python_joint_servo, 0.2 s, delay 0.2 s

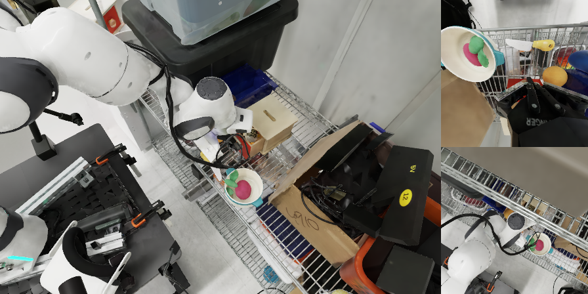R joints -7 42 0 -109 8 163 -16, 670 -75 69, 21 2 -98, -3 100 1, 0. Camera 367 -444 855, 30 42 -86, 81 -58 0
arm.servo_j([-0.114, 0.735, 0.003, -1.896, 0.145, 2.838, -0.273])
arm.gripper.move(0.000)

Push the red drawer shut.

arm.servo_j([-0.067, 0.908, -0.044, -1.584, 0.127, 2.709, -0.207])
